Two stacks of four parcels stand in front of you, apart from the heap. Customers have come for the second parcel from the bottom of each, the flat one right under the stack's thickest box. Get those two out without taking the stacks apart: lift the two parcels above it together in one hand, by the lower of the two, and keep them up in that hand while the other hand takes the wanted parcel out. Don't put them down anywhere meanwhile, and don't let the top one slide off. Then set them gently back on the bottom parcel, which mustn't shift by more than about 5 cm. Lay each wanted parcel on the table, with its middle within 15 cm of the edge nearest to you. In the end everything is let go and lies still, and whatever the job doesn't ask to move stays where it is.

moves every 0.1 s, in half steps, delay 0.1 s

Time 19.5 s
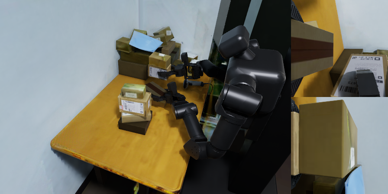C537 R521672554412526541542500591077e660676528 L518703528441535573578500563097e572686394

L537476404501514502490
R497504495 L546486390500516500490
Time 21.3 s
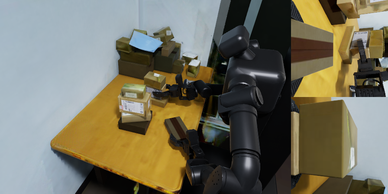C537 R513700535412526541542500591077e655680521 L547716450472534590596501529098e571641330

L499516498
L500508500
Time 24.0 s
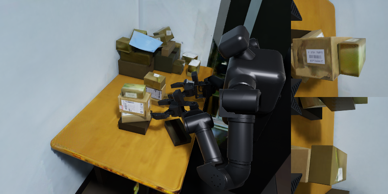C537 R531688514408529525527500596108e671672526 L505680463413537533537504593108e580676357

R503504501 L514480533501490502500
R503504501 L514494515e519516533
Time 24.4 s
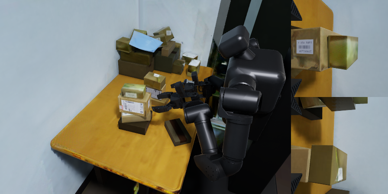C537 R531688514408529525527500596108e671672526 L506676469411536527530503595108e581683371

hold
hold
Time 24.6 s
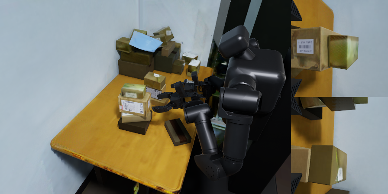C537 R531688514408529525527500596108e672672526 L506676469411537526530503595108e582683371

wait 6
L487506502501500506500
L474510506503502510500
L452524515500502509500
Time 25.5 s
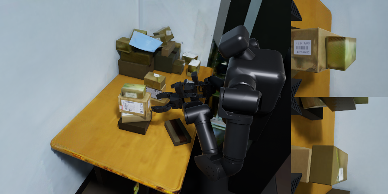C537 R531689514408529525527500596108e672672526 L504676469410534527530503595108e581683371

L430526521501502511500
L426526521499500507500
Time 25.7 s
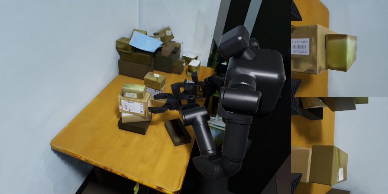C537 R531689514408529525527500596108e672672526 L499679471409530528531503595108e579682370

L429524515e481506529
L450512511e490506525
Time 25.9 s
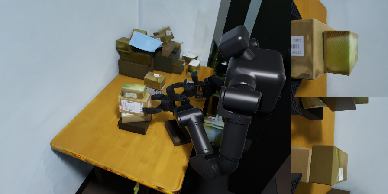C537 R531689514408529525527500596108e672672526 L492681473409529528531505595108e576683372

L469510504
L484504503500500500470
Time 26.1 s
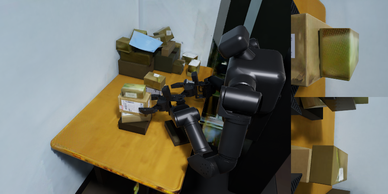C537 R531689514408529525527500596108e672672526 L488683474408529528531505595108e575683374

L492500502500500500470
L496500500500500500474
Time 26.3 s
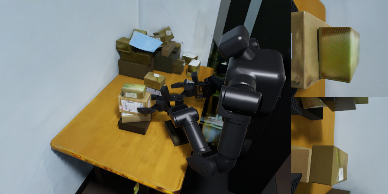C537 R531689514408529525527500596108e672672526 L486683474408529528531505595099e575683375

L498502501500500500486
L498502501500500500487
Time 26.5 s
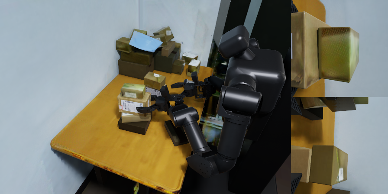C537 R531689514408529525527500596108e672672526 L486683475408529528531505595092e574683375

L498500501500500500487
L498500501500500500487
R493496490502496499500 L497492499
R487494478502494499500 L497484499
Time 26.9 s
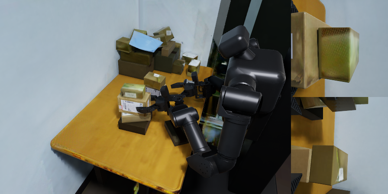C537 R531689513408530525526500597108e671672526 L486683475408529528531505595091e574683375

R466478450502486499500 L497462495
R453472427503480496500 L495442489
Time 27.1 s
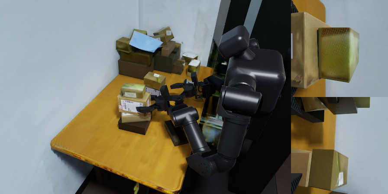C537 R530689510408531522523499597108e669673525 L486682474409530528531505595091e574683375

R444460414504476498500 L486430471
R441460407506474499500 L480432454
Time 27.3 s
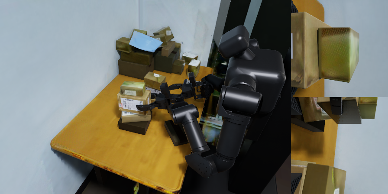C537 R525687502407533515515497599108e663676525 L486677473409530529532505595091e573683375

R436462407508472498500 L474444433
R433466408508472498500 L473456422e511486454
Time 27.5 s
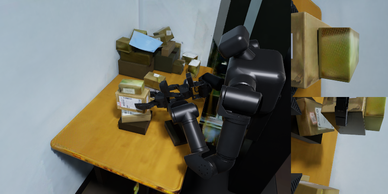C537 R520684492406535507505494600108e653680523 L484671468409530529532504595091e572682373

R426478418514472502500 L475466427e515486457
R422492423519472502500 L479470435
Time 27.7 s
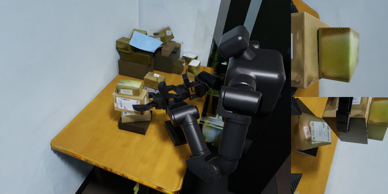C537 R513682483407536499495491599108e643682522 L482668461409530529532504595091e573680368

R423516449526476503500 L484478454
R424528468530480507500 L488484470
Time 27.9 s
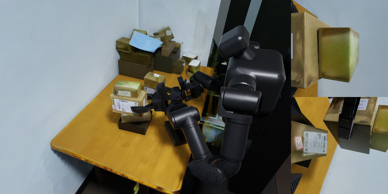C537 R505683476407536492485483598108e632682523 L480666455409530528531504595091e574679364

R437538484525486506500 L495490489
R448538490515490504500 L497492495
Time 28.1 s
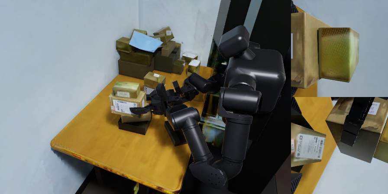C537 R498687473407535489479474594108e625681526 L479665453409529528531505595091e574678363

R460532495508496503500 L500494500
R468530498505498502500 L500494500
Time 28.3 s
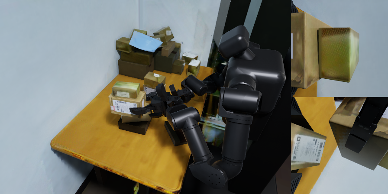C537 R494691472407534488477470593108e621680527 L479665453409529528531505595091e574678362

R475520494 L500494500
R479516499 L498494501
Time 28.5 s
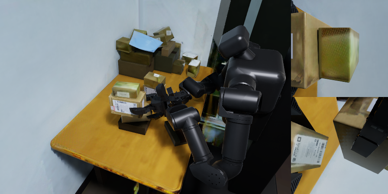C537 R491694472407534488477468592108e620680527 L479665453409529528531505595091e574678362

R488506499 L498492501
R496500500 L498492501
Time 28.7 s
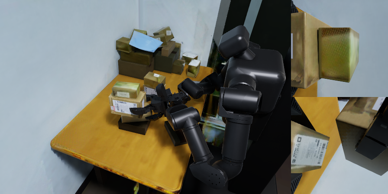C537 R489695472407534488477468592108e619680527 L479665453409529528531505595091e574678362

R497496499 L497494499
R497496499 L499494498
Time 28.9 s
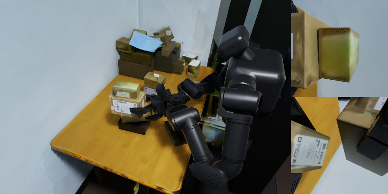C537 R489695472407534488477468592108e619680527 L479665453409530528531505595091e574678362

L499494498
L497492499
L497492499
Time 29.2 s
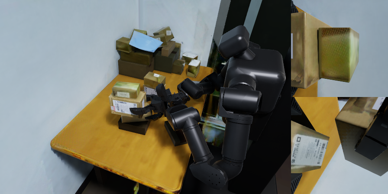C537 R489695472407534488477468592108e619680527 L480666453409530528531505595091e574678362

L497492499
L497492499
L497492499
L497492499
L497492499
L499494498
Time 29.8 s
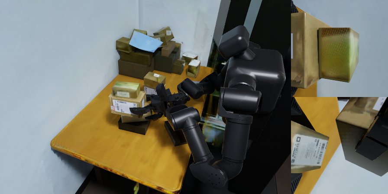C537 R489695472407534488477468592108e619680527 L479665453409529528531504595091e574678362

hold
hold
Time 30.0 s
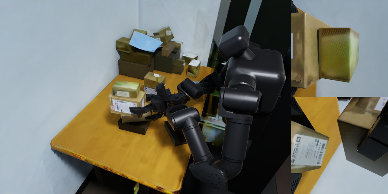C537 R489695472407534488477468592108e619680527 L479665453408529528531504595091e574678362

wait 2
R497496508495502498500
R494494514490504498500
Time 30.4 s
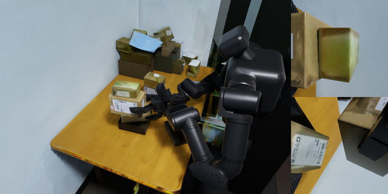C537 R489695472407534488477468592108e619680527 L479664453408529528531504595091e574678362

R492492524483506497500
R493494526478508495500
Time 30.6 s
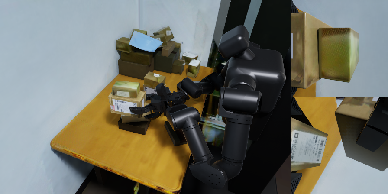C537 R488694473407534488478473594108e619680526 L479664453408529528531504595091e574678362

R495508521478510495500
R495522509479508497500e510504493
